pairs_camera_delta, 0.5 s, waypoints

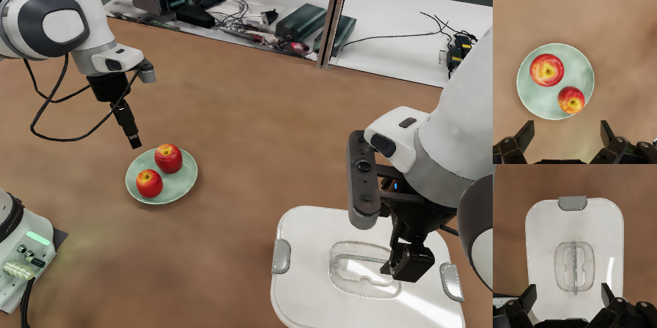R 207 118 478, -2 60 80, 14 -79 60, 88. L -270 -59 753, 15 80 58, 48 46 -75, 88. Camera 733, 0 -61 -79

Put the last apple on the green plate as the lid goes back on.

R: position x=+6 y=-11 z=-4 rotation rx=-0.5 ry=+0.8 rz=-0.6 grip=-1 | L: position x=+1 y=+0 z=+1 rotation rx=+0.1 ry=+0.1 rz=-0.1
